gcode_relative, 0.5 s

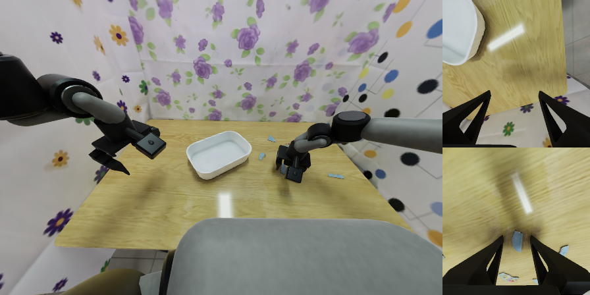R 358 -192 12, 0 0 -100, 39 92 0, 50. L 290 289 153, 0 1 -100, -91 41 0, 89. Base. Camera 71 64 426, 70 0 -71, 1 -100 1

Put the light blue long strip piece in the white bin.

T1 G91 G1 X1.0 Y-0.2 Z2.3 A0.0 B-0.2 C0.2 S0.0
